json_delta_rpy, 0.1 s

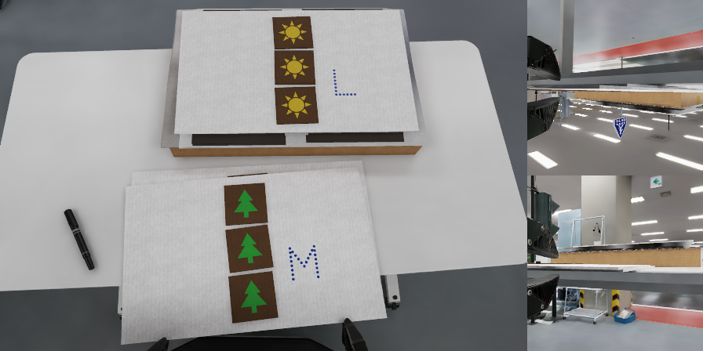R 180 -187 7, 95 32 0, 0 0 -100, 22. L 141 172 7, 80 -60 0, 0 1 100, 23. Camera 168 -16 867, 36 0 -93, 1 -100 1

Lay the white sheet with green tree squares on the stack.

{"right": {"position": {"x": 0.5, "y": 0.0, "z": 0.0}, "grip": 0.00}, "left": {"position": {"x": 1.0, "y": -0.6, "z": -0.5}, "rotation": {"roll": 0.3, "pitch": 0.1, "yaw": -0.3}, "grip": 0.00}}
